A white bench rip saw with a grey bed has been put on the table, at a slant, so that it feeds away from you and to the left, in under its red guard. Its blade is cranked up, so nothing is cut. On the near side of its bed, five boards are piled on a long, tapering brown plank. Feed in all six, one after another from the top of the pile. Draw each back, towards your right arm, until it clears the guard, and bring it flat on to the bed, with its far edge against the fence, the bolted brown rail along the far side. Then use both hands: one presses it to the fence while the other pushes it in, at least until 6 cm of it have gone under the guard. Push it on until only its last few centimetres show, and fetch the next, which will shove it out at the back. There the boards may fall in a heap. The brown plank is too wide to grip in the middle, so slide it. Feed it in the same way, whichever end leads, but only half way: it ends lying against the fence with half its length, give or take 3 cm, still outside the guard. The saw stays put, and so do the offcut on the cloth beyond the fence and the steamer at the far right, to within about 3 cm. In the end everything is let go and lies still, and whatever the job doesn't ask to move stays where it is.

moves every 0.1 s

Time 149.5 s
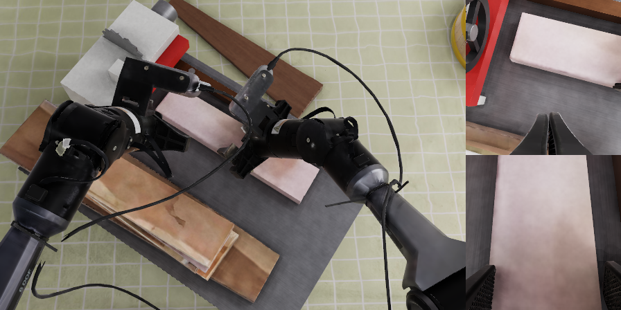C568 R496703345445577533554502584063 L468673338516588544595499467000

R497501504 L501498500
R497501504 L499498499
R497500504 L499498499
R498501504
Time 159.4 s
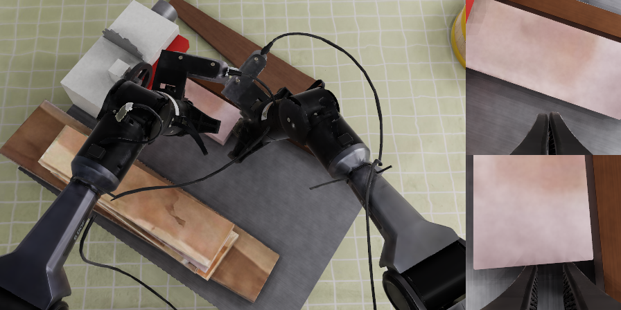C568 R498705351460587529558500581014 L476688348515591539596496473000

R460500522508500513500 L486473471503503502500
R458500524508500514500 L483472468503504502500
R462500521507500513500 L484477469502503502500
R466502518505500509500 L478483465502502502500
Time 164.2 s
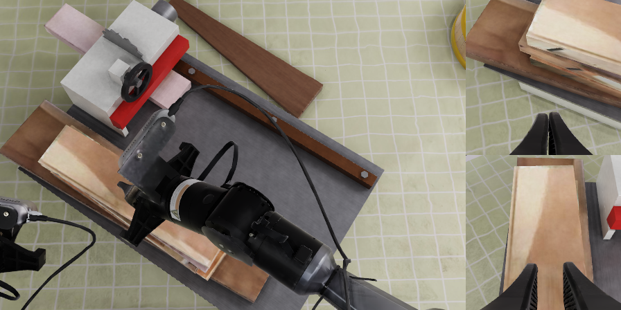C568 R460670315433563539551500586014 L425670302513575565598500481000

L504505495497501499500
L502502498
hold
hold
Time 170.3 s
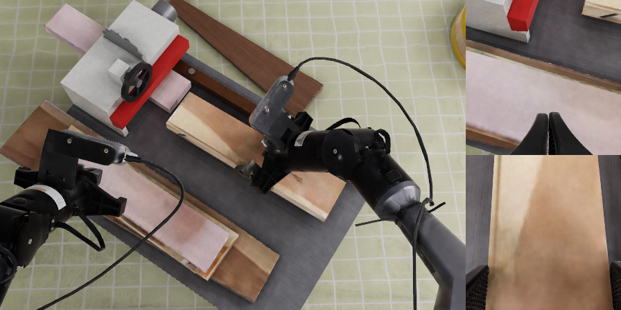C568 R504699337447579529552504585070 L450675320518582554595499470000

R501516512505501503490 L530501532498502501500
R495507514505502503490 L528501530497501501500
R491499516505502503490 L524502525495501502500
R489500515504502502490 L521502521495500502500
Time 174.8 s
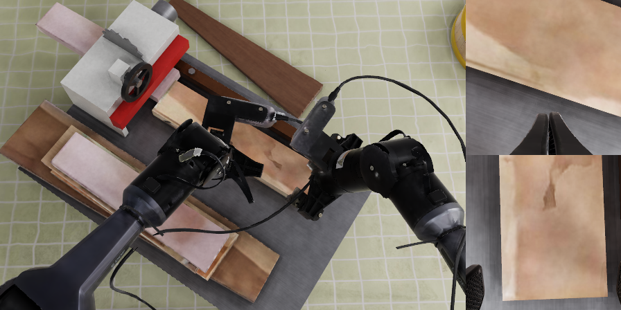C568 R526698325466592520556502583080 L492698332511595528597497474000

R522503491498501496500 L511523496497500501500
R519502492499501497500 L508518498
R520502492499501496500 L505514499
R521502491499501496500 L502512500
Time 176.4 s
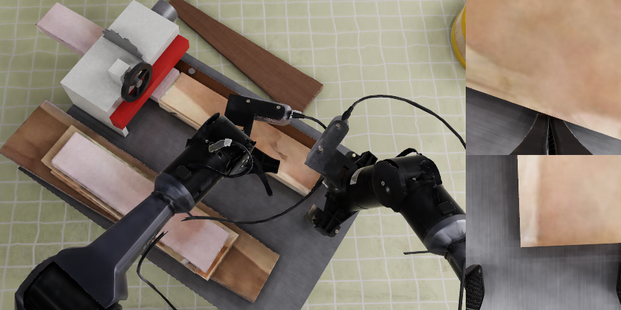C568 R533705320471594517556502583080 L498705336508596525597498475000

R506498501 L502498505
R506498500 L502498505
R506498500 L502497505
R505498500 L502497504
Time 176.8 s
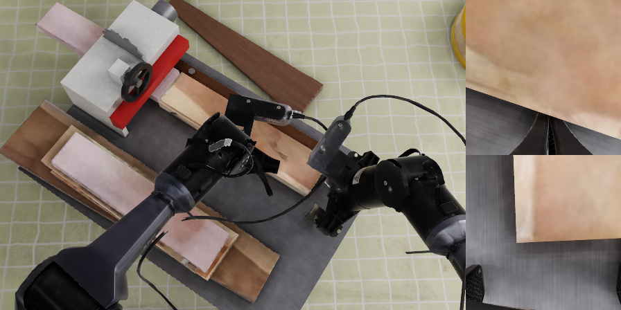C568 R534705320471594518556502583080 L498705336508596525597499475000

R503498500 L503498504
L503498504
L502498504
L502498503
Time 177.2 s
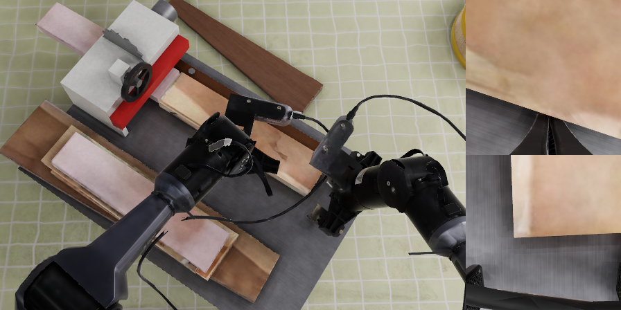C568 R535705320471594518556501583080 L498705336508597525597499474000

L502498503
L502498503
L502498503
L502498503
L502498503
L502498503
L502498502
L502498503
L502499502
L502499502
L502499502
R497501506499501499460 L501497502
R495501511499502498460 L501495502
R492500515499502498460 L501496501
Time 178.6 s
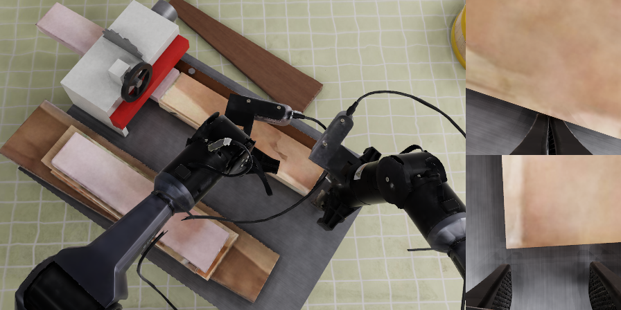C568 R534704322471594519558501582039 L498705336508597525597498474000

R491502515498502498468 L501496501
R489503511497500497481 L497496504
R486503511498500498494 L493496506
R483500513 L489496509
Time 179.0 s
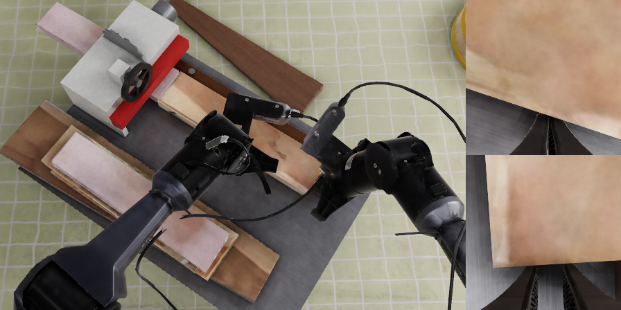C568 R533705325474595516558502582014 L497705336509597524597498474000

R480500515 L486496511
R478498516 L485496512
R477498516 L484496512
R477498517 L485496512
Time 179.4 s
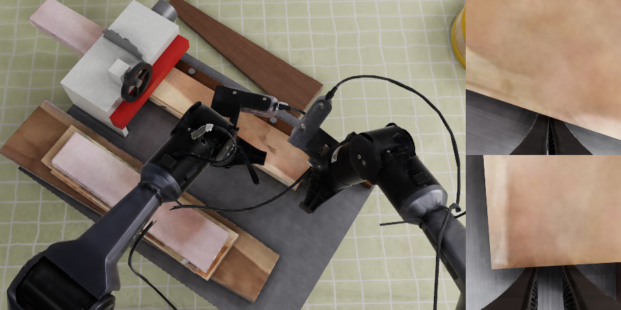C568 R528705328475596515558502582014 L492706339509597524597497474000

R477497517503501501500 L485496512
R477497516 L485496512
R477498516502501502500 L485495512
R477498516 L485496511
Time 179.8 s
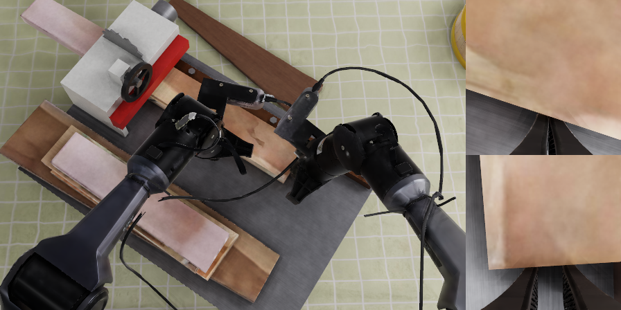C568 R524705331475596515558502582014 L487706343509597524597497475000

R477498516 L485496511
R477498515 L486496511
R477498514 L486495511
R477498514 L487493511
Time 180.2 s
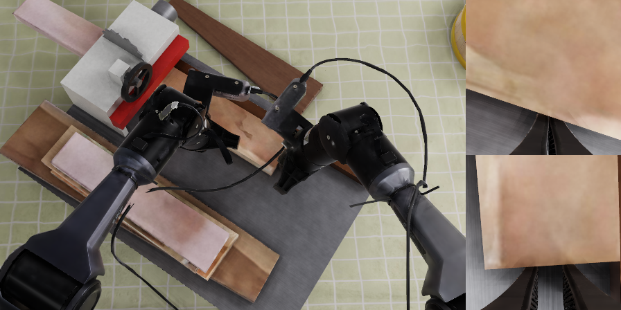C568 R519705335475596515558503581014 L482705346509597524597498475000

R477498514 L487491510502500499500
R476498515504500502500 L487486502
R474498517505500504500 L487482494
R471498519506500506500 L489471487505502498500
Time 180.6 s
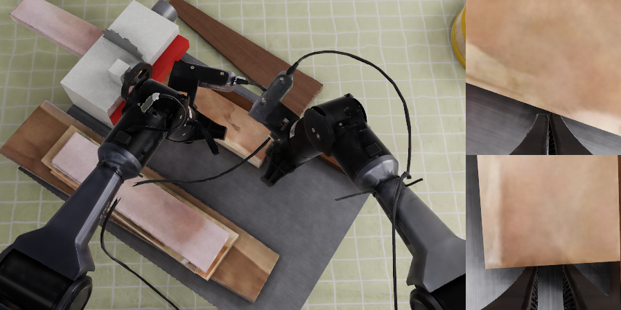C568 R514705338474595516558502582014 L477702349510595529597497475000

R468499521507501508500 L490462480508504499500
R473498517506501507500 L493470477505504500500
R468499519506501509500 L489478472502503502500
R462499523507501511500 L487483469501503503500
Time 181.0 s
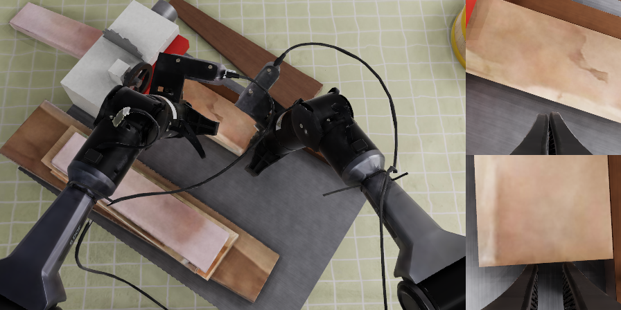C568 R506705344467592522558501582014 L476688348516589542596495472000

R457499526509501513500 L485482468501504504500
R454499527510500514500 L480483465502504504500
R455500527510500513500 L475487462502503503500
R455499527510499513500 L471492460501502503500
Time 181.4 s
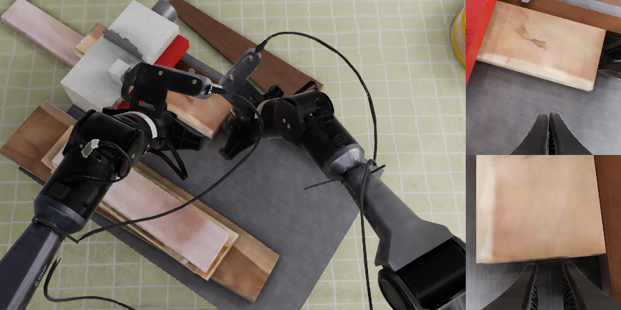C568 R494705353455583532559501581014 L472679341519585550595497469000

R467501519507499509500 L477499468499501503500
R470501516505499507500 L473504467498500503500
R470501516504500506500 L468508462497500503500
R467501518504500507500 L463509457498500503500
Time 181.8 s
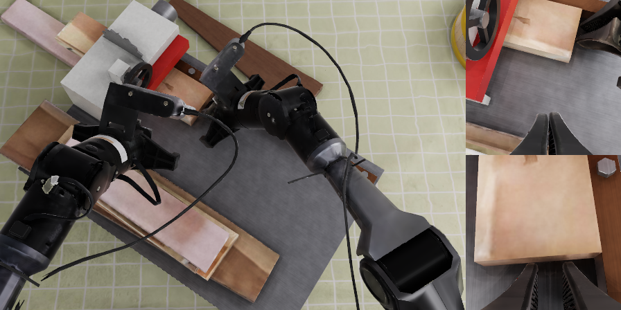C568 R485705360448577537558500581014 L463676334519581555595499468000

R474502511503500505500 L473509465496500503500
R475502511501500503500 L474510466496499502500
R472501513 L471512463495498501500
R482489504 L466513458495498501500
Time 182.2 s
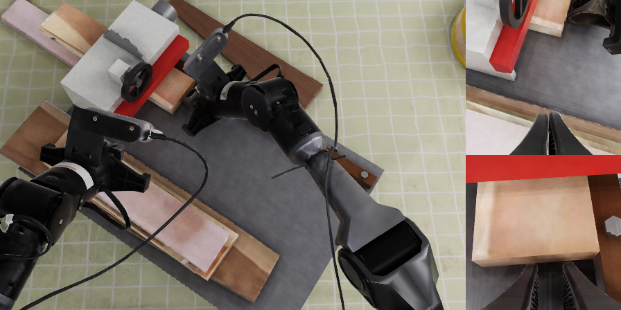C568 R477705365445574538558502581014 L454674327519578559596500470000

R495476492500499500500 L466513457496498501500
R500466483501498501500 L471513461495498501500
R500458479502498502500 L476514465494499501500
R498457477503497502500 L480515468494499501500
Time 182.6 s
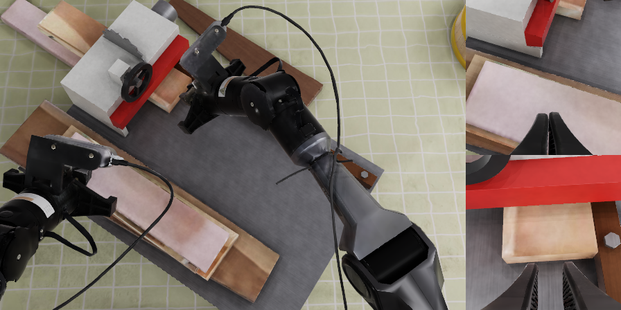C568 R477694361444573539558501582014 L444673319517576563596500474000

R495461473502497502500 L481516468494499501500
R494464471501497502500 L483516469493499501500
R494467470501497503500 L484516470493499500500
R491474465501498503500 L485516470493500500500
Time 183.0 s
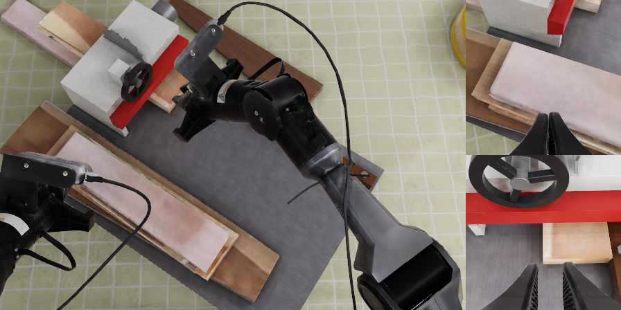C568 R476682352440570539555500584014 L437672315515573566597501477000

R488480461501499503500 L486518469492500500500
R485483460501500503500 L488518469492501499500
R483487460502500503500 L490519470491501499500
R484491461503501503500 L493519470491501499500
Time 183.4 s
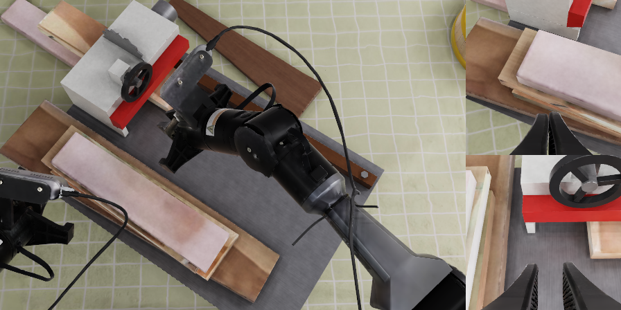C568 R471677339438568538554502584014 L431671311512572569598503480000

R484494462503501503500 L495519471490502498500
R483494462503501503500 L496519472490502498500
R485494465503501502500 L499520473490503498500
R487494470503501502500 L502520475491503497500
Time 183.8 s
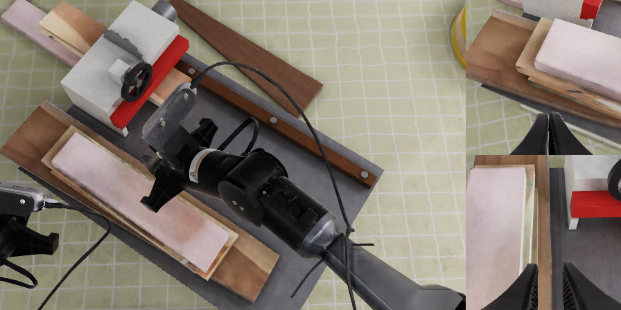C568 R466676326436566540554501584014 L427671308511571569598503481000

R489494476502501502500 L504519476491503497500
R492495484 L506519479491503497500
R494496487 L508519480490503497500
R495496489 L508519480490503496500
